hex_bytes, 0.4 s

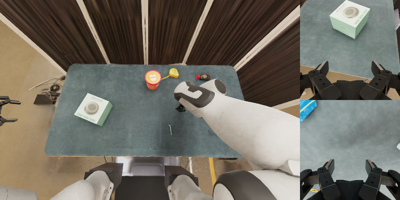R 201 750 255, -29 95 8, -42 -5 -91, 62. L -689 612 165, 64 76 13, 18 1 -98, 85. Camera 833, 1 94 35, 100 -1 0

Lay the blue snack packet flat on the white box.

C8C52171B88E84A8084547F5805803800800800003
